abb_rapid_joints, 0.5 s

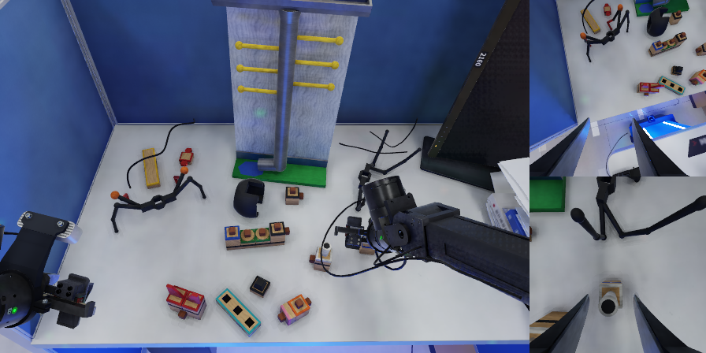R joints 14 93 55 -22 14 24, 378 -241 57, 49 -10 -87, -20 -98 0, 57. L joints -13 50 60 -64 1 5, 221 265 215, 55 -16 -82, -28 -96 0, 53. Camera -2 2 703, 65 -3 -76, -3 -100 1
T_ROB_R: MoveAbsJ [14.3,92.6,55.3,-22.3,13.7,23.6], vmax, fine, tool0;
T_ROB_R: g_MoveTo 57.4;
T_ROB_L: MoveAbsJ [-12.5,50.3,59.6,-63.8,0.9,5.3], vmax, fine, tool0;
T_ROB_L: g_MoveTo 53.1;

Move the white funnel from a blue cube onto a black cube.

T_ROB_R: MoveAbsJ [13.9,94.9,54.9,-19.8,12.9,22.9], vmax, fine, tool0;
